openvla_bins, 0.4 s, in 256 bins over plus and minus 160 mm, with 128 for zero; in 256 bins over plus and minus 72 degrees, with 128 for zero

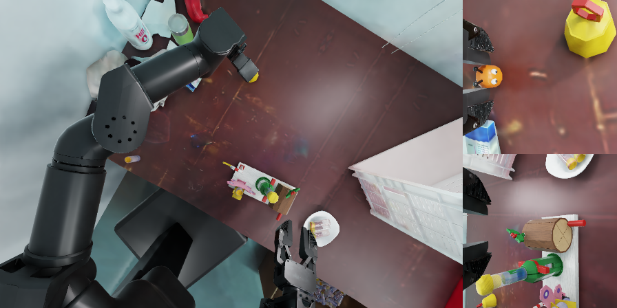R 185 209 571, 28 -61 75, -90 -44 -2, 35. L -55 -350 730, -18 -22 96, -69 72 4, 30. Camera 778, 0 5 -100

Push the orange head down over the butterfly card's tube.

128 128 128 128 128 128 109 133 169 62 128 127 144 60
